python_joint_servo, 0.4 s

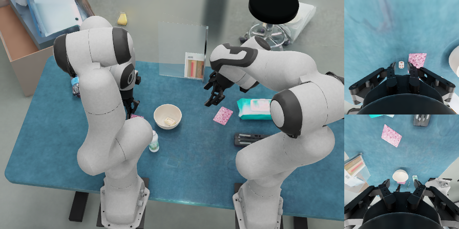R joints 26 -24 -5 -162 43 139 31, 328 -42 203, -3 50 -86, -100 -5 0, 75. L joints 39 11 -31 -153 20 146 -42, 342 299 29, -26 6 -96, -22 -97 0, 36. Camera -701 26 1492, 58 4 -81, 6 -100 0
right.servo_j([0.446, -0.424, -0.079, -2.822, 0.754, 2.427, 0.538])
right.gripper.move(0.075)
left.servo_j([0.685, 0.191, -0.536, -2.666, 0.350, 2.544, -0.733])
left.gripper.move(0.036)

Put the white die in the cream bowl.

right.servo_j([0.446, -0.419, -0.078, -2.819, 0.753, 2.427, 0.538])
left.servo_j([0.682, 0.188, -0.528, -2.675, 0.345, 2.560, -0.724])
left.gripper.move(0.000)
